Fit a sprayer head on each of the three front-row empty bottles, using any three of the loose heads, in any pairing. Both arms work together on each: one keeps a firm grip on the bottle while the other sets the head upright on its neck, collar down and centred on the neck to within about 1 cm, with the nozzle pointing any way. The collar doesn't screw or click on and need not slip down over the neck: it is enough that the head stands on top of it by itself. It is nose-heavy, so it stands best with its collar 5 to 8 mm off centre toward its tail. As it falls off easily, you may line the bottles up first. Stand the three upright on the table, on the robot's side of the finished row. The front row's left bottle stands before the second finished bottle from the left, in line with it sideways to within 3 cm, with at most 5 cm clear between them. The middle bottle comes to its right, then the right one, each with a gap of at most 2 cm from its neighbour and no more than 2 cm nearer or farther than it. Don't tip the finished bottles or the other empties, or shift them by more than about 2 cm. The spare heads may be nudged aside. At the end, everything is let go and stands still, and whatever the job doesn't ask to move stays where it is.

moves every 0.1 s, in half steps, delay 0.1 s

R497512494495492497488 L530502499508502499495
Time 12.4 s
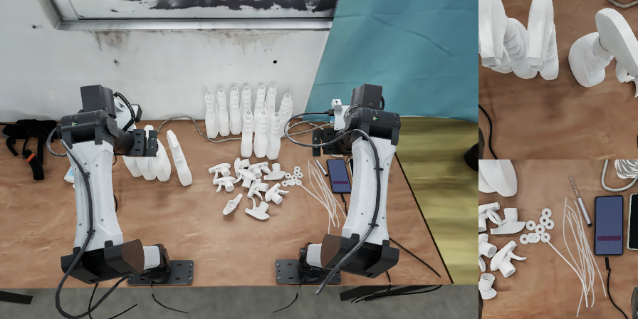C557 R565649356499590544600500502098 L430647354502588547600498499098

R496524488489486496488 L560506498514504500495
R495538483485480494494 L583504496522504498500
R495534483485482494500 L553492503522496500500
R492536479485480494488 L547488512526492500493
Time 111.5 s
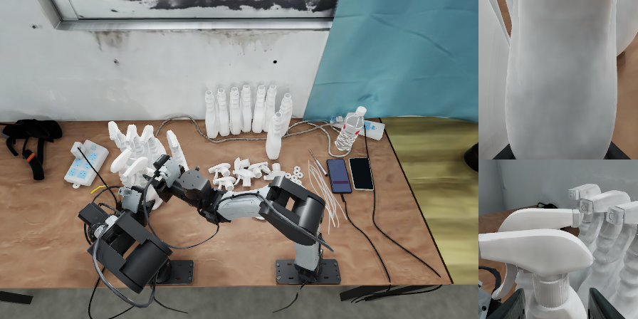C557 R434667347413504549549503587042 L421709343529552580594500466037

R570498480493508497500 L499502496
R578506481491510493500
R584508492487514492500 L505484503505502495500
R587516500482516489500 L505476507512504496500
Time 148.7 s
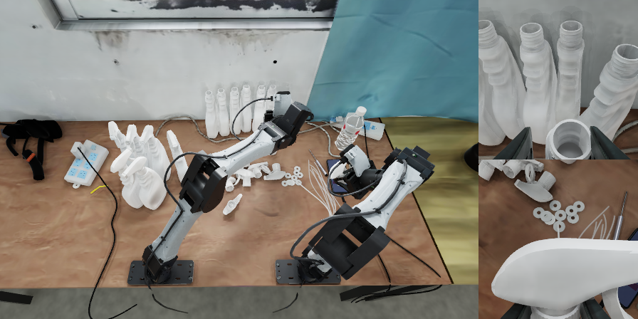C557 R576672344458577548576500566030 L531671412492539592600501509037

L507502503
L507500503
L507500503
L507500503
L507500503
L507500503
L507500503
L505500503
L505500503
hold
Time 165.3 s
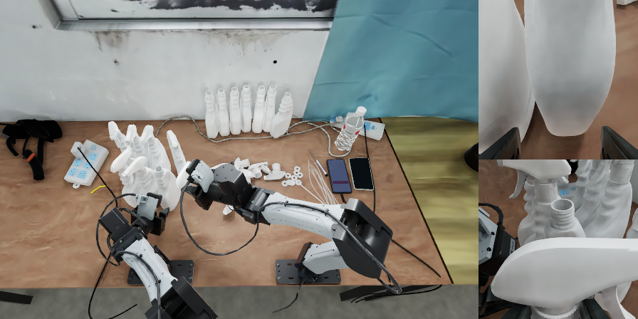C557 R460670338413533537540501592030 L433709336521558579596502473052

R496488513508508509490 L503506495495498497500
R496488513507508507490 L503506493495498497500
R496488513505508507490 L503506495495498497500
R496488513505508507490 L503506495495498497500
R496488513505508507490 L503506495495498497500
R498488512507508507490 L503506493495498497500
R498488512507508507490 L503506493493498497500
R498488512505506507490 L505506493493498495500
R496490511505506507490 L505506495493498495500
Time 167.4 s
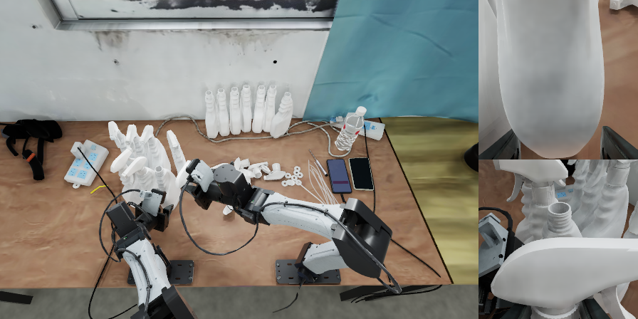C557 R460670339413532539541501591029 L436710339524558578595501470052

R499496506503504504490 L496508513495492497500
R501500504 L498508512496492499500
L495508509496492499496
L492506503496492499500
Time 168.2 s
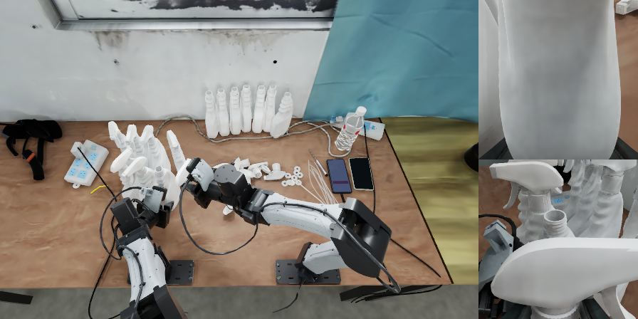C557 R459669340413529541543500590029 L436710342523558579596501472049

L495504497496496499500
L498504498496496499500
L498504498496496499500
L498504498496496499500
L497504496496496499500
L497504496496496499489
L497504496496496499489
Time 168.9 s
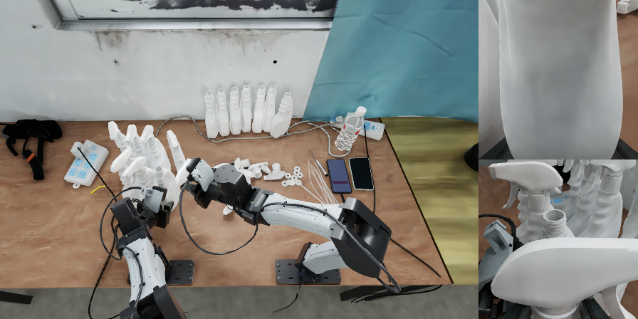C557 R459669340414529541543500590029 L436710342522558578596501472046

L497504496496496499494
L498504498
L498504498
L497504496
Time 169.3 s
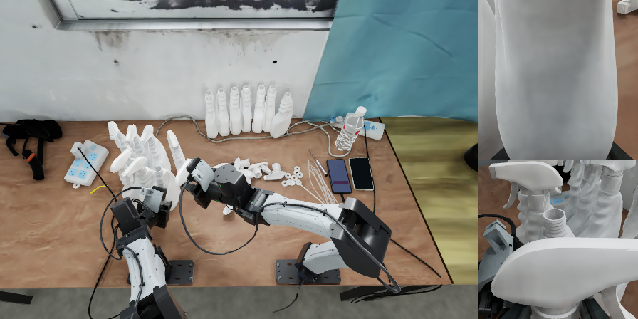C557 R459669340414529541543500590029 L436710342522558578596501472039

L497504496496496499490
L497504496496498499490
L497504496496496499491
L500504498496498499492
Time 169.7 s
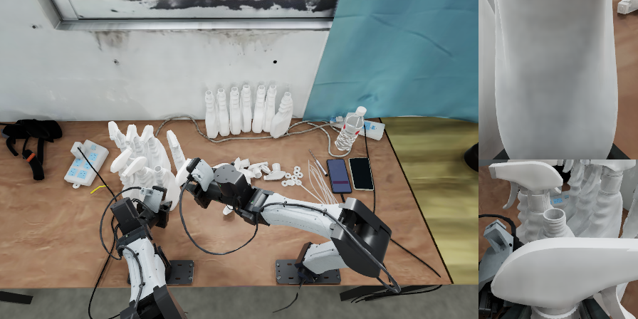C557 R459669340414529541543500590029 L436710342522558578596501472037

L500504498496498499492
L497504496
L497504496
L497504496
L500504498
L500504498
L500504498
L497504496
L497504496
L497504496
L500504498496498499464
L500504498
L499504496
L497504496
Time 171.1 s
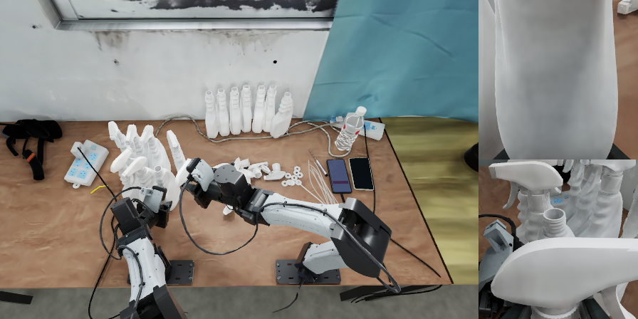C557 R459669340414529541543500590029 L436710342522558579596501472037

L499504496
L499504496
L499504496
L499504496
L499504496
L499504496
L499504496
L499504496
L499504496
L500504498
L499504496
L499504496
L499504496
L499504496
L499504496
L499504496
L499504496
L499504496
R474482513499504496490 L499504496
R449466525499510494490 L500504498
R427444539496514490490 L500504498
R426430545497518492490 L500504498
R433444548496518490490 L499504496
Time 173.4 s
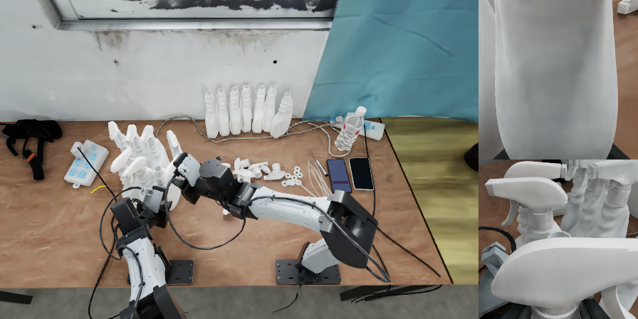C557 R450664343415531543545500589029 L436710342522558578596501472037

R439468547494518487490 L497504496
R443498548494514487490 L497504496
R445510548494510489490 L500504498
R465526534497506492490 L500504498
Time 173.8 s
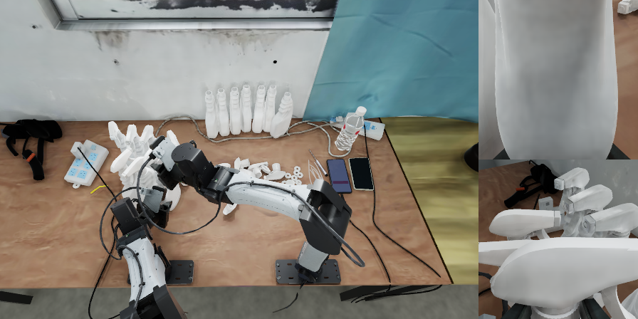C557 R438658350419534547550499587029 L436710342522558578596501472037

R482534523497504496490 L499504496
R496534513 L497504496
R500532510 L499504496
R502534510 L500504498
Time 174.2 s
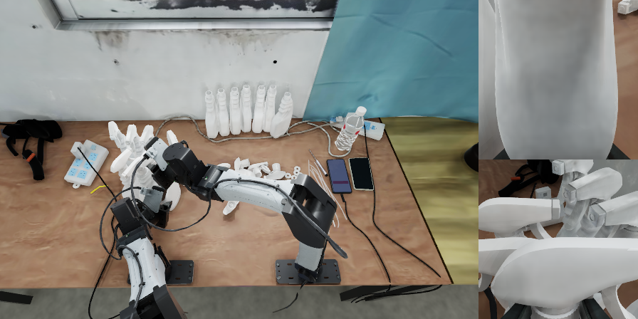C557 R434664352420538547551499586029 L436710342522558578596501473037

R502532512 L500504498
R504520510503504506490 L500504498
R507522505503504504490 L497504496
R512522498505504505490 L497504496
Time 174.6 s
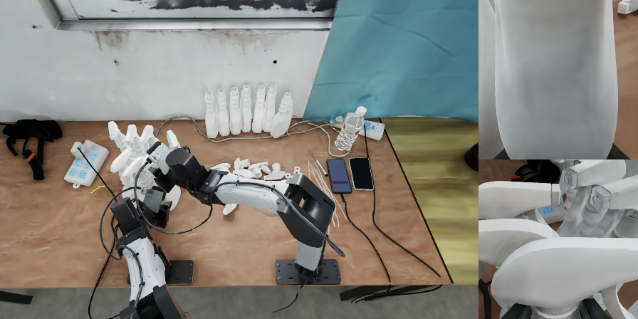C557 R434668352419535548551499586029 L436710342522558578596501473037

R519522495505504507490 L499504496
R523522490508504509490 L500504498
R526522487507504507490 L500504498
R524526488508504509490 L499504496
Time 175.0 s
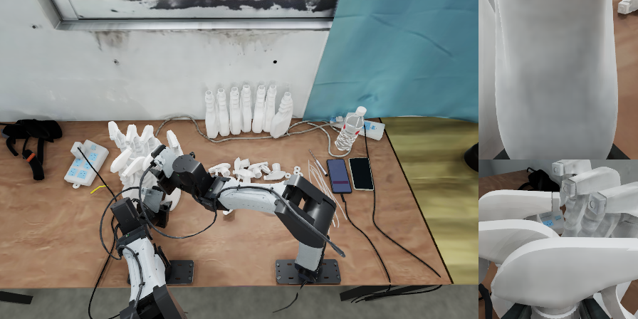C557 R435668352417526549551500586029 L436710342522558578596501473037

R521526490510504511490 L499504496
R513524492513502516490 L497504496
R505516493515500520490 L497504496
R499520496515500520490 L497504496495496497490
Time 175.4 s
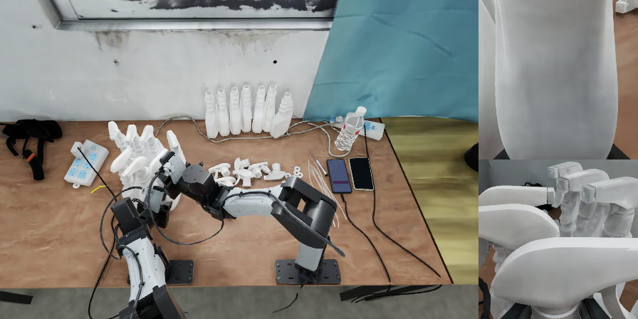C557 R438670350416514553553500585029 L436710342522558578596502471037

R498524498513498516490 L497504496495496497490
R496524501510498509490 L497504496495496497490
R496526501507498503490 L497504496
R494526503 L497504496
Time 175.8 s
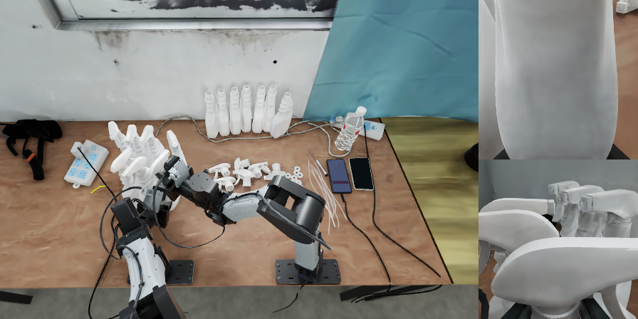C557 R438670350415500553553501585029 L436710342522558578596501472037

R492528503501500494490 L497504496
R494516499498500490490 L499504496
R495504497498500486490 L499504496
R493504495498500486490 L499504496
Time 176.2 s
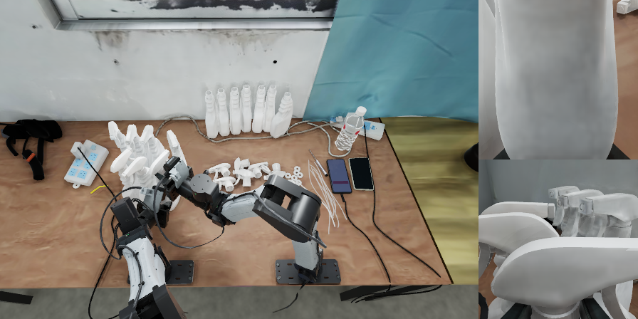C557 R438670351415497553553501585029 L436710342522558578596500472037

R495506495498498486490 L499504496
R495504497498498490490 L499504496
R495506497498498490490 L499504496
R495504497498498490490 L500504498
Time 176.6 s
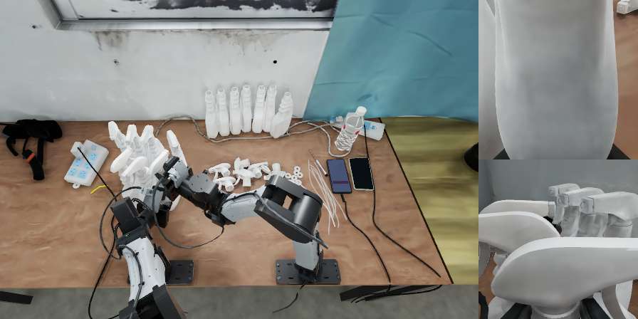C557 R437670351416499554554500584029 L436710342522558578596500472037

R495504497498498490490 L500504498
R495504497498498490490 L500504498
R495504497498498490490
R495504497498498490490
R497506496499500492490
